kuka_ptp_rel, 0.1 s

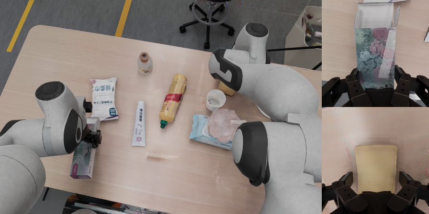R joints 4 44 0 -95 -1 137 -27, 673 -204 27, -3 -1 -100, -24 -97 1, 85. L joints 25 -18 -18 -167 -10 137 -39, 282 288 120, -20 -5 -98, 18 -98 2, 58. Camera 148 -2 1010, 34 6 -94, 18 -98 0

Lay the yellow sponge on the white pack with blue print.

R: PTP_REL {A1 -0.18, A2 0.11, A3 0.14, A4 -0.06, A5 0.16, A6 0.27, A7 -0.22}
R: GRIP(85.0)
L: PTP_REL {A1 0.93, A2 0.44, A3 0.64, A4 0.20, A5 0.43, A6 0.89, A7 0.95}
L: GRIP(58.0)
